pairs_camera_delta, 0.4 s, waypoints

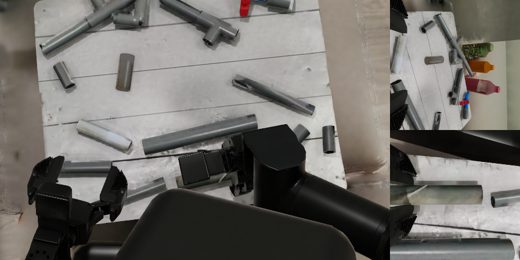R 74 82 1291, -13 21 97, -23 -96 18, 30. L -181 49 1110, 16 -68 71, 98 18 -5, 82. Camera 1308, 0 -18 -98

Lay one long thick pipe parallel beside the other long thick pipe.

R: position x=-1 y=-1 z=+0 rotation rx=+0.0 ry=-0.5 rz=+0.1 grip=+13 | L: position x=+0 y=+6 z=+12 rotation rx=-2.7 ry=-0.3 rz=+3.9
